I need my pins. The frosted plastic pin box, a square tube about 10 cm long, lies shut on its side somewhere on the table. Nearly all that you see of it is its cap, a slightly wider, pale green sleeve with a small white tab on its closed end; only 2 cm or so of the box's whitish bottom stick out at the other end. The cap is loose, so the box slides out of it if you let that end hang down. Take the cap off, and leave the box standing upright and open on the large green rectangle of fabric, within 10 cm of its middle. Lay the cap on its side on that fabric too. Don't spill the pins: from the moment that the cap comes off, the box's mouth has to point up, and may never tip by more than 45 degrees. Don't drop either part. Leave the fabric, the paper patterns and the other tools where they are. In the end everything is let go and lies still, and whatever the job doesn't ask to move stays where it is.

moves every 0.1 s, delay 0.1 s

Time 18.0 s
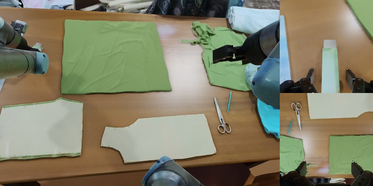C557 R582610356495589546401500489088 L408706422511591539596499474064

L501500500500500500460
L500500500500500500460
L500500500500500501460
L500500500500500501469
L500500500500500500469
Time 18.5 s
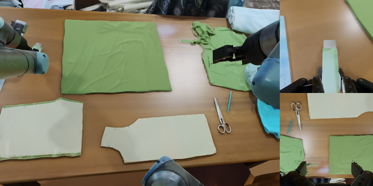C557 R582610356495589546401500489088 L408706422511591539596500474031

L500500500500500500469
hold
hold
hold
hold
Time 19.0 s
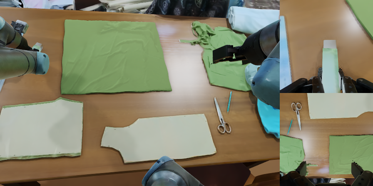C557 R582610356495589546401500489088 L408706422511591539596500474031

L500494500501500499490
L500488500503500499490
L500483500506500498490
L500483500508500498490
L500483501509500497490
L500482501509500497490
L499482501509500497490
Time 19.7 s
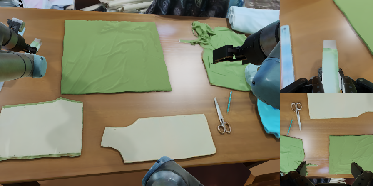C557 R582610356495589546401500489088 L408700423513587548596500473031

L500482500508500498490
L499483500504500499490
L500483500
L500489500
L500494501
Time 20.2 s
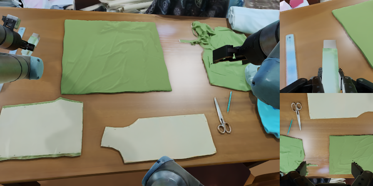C557 R582610356495589546401500489088 L408693423515582554596500473031

L500498501
L500498501
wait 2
L501499501
L504501504500503500490
L508503508498507501490
L514507512497512503490
L517509515495515504490
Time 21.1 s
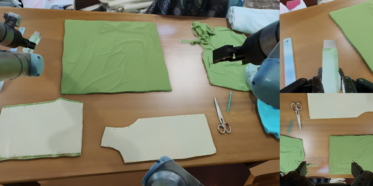C557 R582610356495589546401500489088 L410692425517583553595500468031

L523510518495518504490
L526510520494521503490
L530510520495524503490
L532510520495526503490
L535509520495528502490
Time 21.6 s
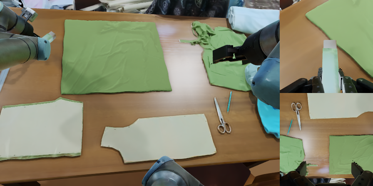C557 R582610356495589546401500489088 L420696434527588539580502440031

L536508519495529501490
L537506517495531499490
L538505514496531498490
L538502512497531496490
L538500509498530495490
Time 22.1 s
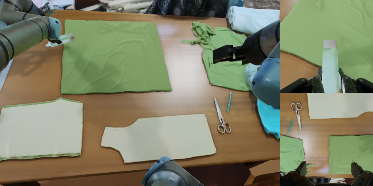C557 R582610356495589546401500489088 L436698442541590516544496410031

L537498507498529494490
L537497505499528493490
L535495503499527492490
L533493501500525491490
L530492500500523490490
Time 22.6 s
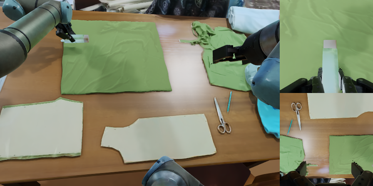C557 R582610356495589546401500489088 L453695445553585494500493400031

L527493498501520490490
L525493498501518490490
L522493497501515492490
L518493497501513492490
L514495497501510494490
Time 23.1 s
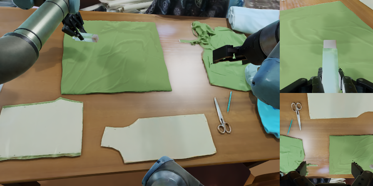C557 R582610356495589546401500489088 L464691445561576479470497405031

L511497498501507495490
L507499499500504497490
L503501499
L501502499
L500503499
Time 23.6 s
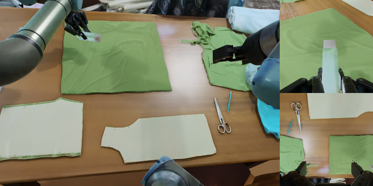C557 R582610356495589546401500489088 L468689444563573474462500407031

L500503499
hold
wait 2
L500506500
L500512500
L500516500503500507490
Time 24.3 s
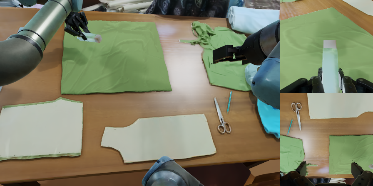C557 R582610356495589546401500489088 L468690444563573474462500407031

L499517500506500513490
L499515500508500519490
L499512501509500520490
L500510501509500520490
L501508501510500520490
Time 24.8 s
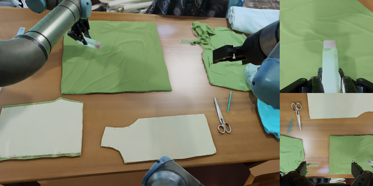C557 R582610356495589546401500489088 L467698444544588481462499407031

L501504500509500520490
L502501499509500521490
L503496499509500520490
L505492499509500519490
L507488498509500519490
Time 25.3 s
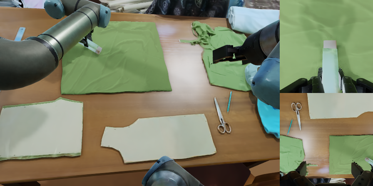C557 R582610356495589546401500489088 L468700444514599493462499407031

L508487497509500519490
L508486497509500519490
L508486497509500519490
L508486497509500520490
L509487496509500520490
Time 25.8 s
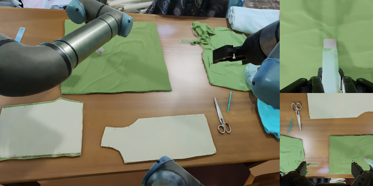C557 R582610356495589546401500489088 L471695443483598506462499407031

L509486496509500520490
L509486496509500520490
L509486496509500519490
L509487497509500519490
L510489496508500518490
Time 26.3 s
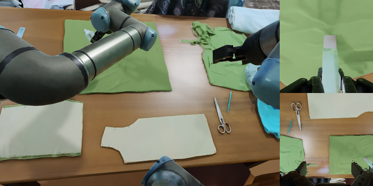C557 R582610356495589546401500489088 L475689441453586519463500407031

L510491496508500518490
L511491496508500517490
L511492496507500517490
L508494497505500511490
L508495497504500510490
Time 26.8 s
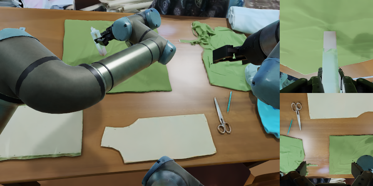C557 R582610356495589546401500489088 L480685439432568527463499407031

L507496497504500509490
L509494498505500511490
L508495498505500509490
L508496498504500509490
L507497497504501508490
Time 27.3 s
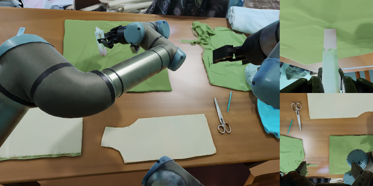C557 R582610356495589546401500489088 L483683438422555531463500407031

L506497498503501507490
L504498499502500504490
L506496498503500506490
L508494497504500509490
L507489497503500507490
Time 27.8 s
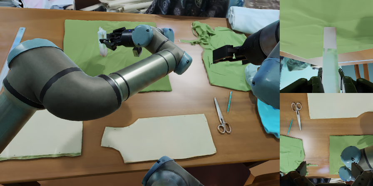C557 R582610356495589546401500489088 L485681437417545533463499407031

L504486500501500503490
L500491500
L500493501
L500497501
L500498501
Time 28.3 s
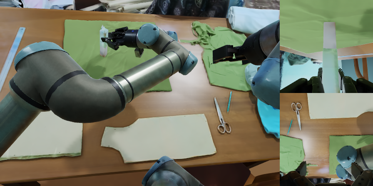C557 R582610356495589546401500489088 L487678437415541534463499407031

L500498501
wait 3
L500493500
L500488500
L500484500
L500484500
L500484500
L500484500
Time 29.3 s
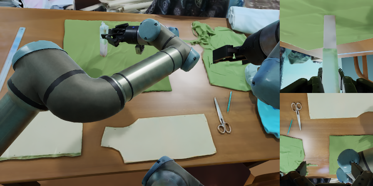C557 R582610356495589546401500489088 L487673437415541534462499407031

L501484500
L501483500
L500485497
L499487494500500498490
L498492489498500494490
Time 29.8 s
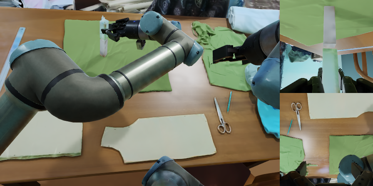C557 R582610356495589546401500489088 L487665436415541534463499407031

L497496486495500489490
L497500484494500487490
L496502485494500487490
L496504485494500488490
L496505485494500487490
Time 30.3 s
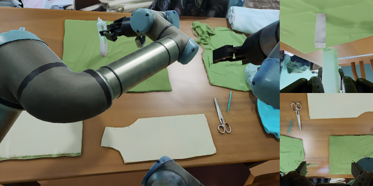C557 R582610356495589546401500489088 L485664430424557531462500407031

L496507485494500487490
L497508486495500487490
L497509487494500488490
L497509487494500487490
L497510487494500487490
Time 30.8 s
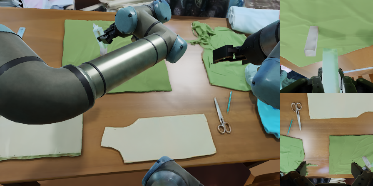C557 R582610356495589546401500489088 L484667424437573525462499407031

L497511487495500487490
L498512488494500487490
L498512488494500487490
L498512489494500487490
L498512489494500488490
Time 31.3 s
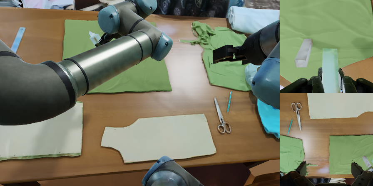C557 R582610356495589546401500489088 L483672418454587518462500407031

L498513490494500487490
L499514490494500487490
L499514491495500487490
L499514492494500488490
L499514492494500487490
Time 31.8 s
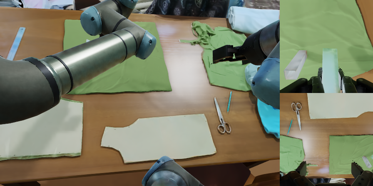C557 R582610356495589546401500489088 L483678414473596511462500407031

L499515492494500487490
L499515492495500487490
L499515493494500487490
L499515494494500487490
L500515495494500487490
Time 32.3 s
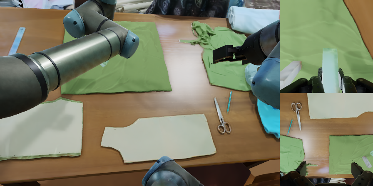C557 R582610356495589546401500489088 L482684411493600503462500407031

L500518495494500488490
L500518495494500488490
L500518495494500487490
L500517495494500487490
L500512497496500492490
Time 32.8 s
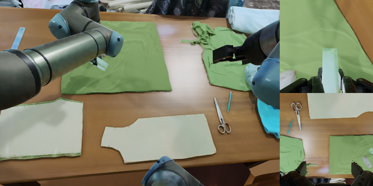C557 R582610356495589546401500489088 L482691409514599495462500407031

L500512497496500493490
L500512498496500493490
L500513497496500492490
L500511498496500493490
L501511498497500493490
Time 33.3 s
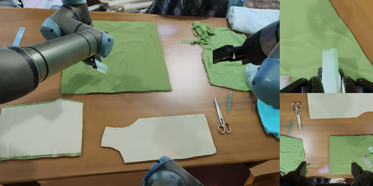C557 R582610356495589546401500489088 L482695408526596489462500408031

L500511499496500493490
L501509498497500494490
L500509498498500496490
L501508499499500497490
L500509499
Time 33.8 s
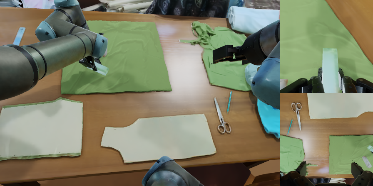C557 R582610356495589546401500489088 L483698407535593486462500408031

L500508499498500498490
L500506499
L500506499
L500505499499500499490
L500506499
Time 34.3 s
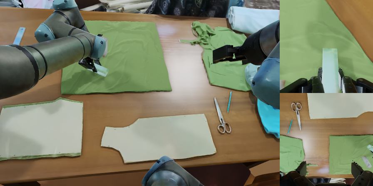C557 R582610356495589546401500489088 L483700407537592485462500408031

L500506499
L500506499
L500505499
L500505499
L500505499
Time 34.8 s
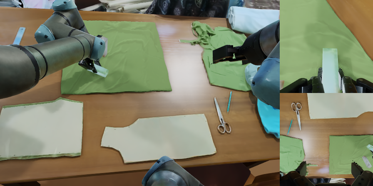C557 R582610356495589546401500489088 L483702407538591484462500407031

L500506499
L500506499
L500506499
L500506499
L500506499
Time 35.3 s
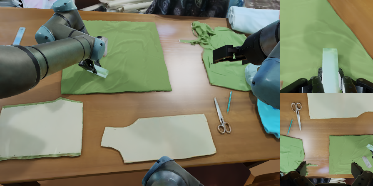C557 R582610356495589546401500489088 L483703407538591484462500407031

L500505499
L500503499
L500503499
L500503499
L500502499
hold
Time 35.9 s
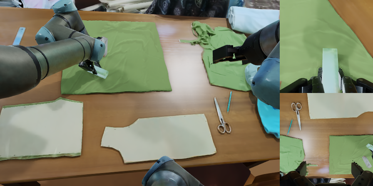C557 R582610356495589546401500489088 L483704407538591484462500407031

hold
L500500500500500500531
L500500500500500500531
L500499500500500500531
L500499500500500500523
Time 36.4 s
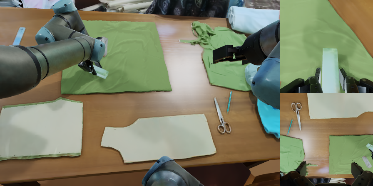C557 R582610356495589546401500489088 L483704407538591484462499407045

L499493500500500500510
L499487501
L498482502
L498481503
L498481502
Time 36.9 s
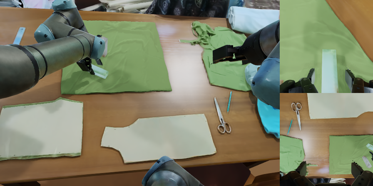C557 R582610356495589546401500489088 L482701407537591484462499408061

L498481502
L498481502
L498481502
L498481502
L498481502
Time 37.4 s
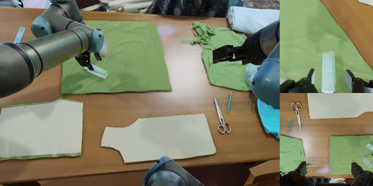C557 R582610356495589546401500489088 L481694407537591484462499408061

L499487502
L500492501
L500497501
L500497501
L500498501
L500498501
L500498501
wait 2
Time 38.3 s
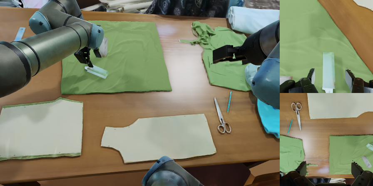C557 R582610356495589546401500489088 L481690408538591484462499408061

hold
hold
hold
hold
hold
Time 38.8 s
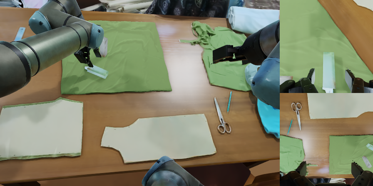C557 R582610356495589546401500489088 L481690408538591484462499407061

hold
hold
hold
hold
hold
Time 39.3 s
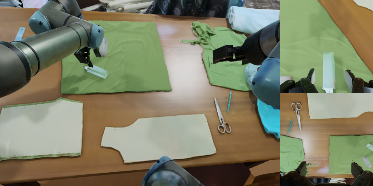C557 R582610356495589546401500489088 L481690408538591484462499407061

hold
hold
hold
hold
hold
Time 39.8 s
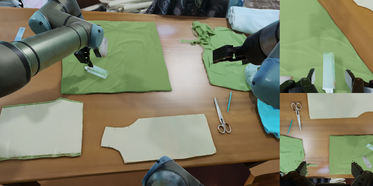C557 R582610356495589546401500489088 L481690408538591484462499407061

done
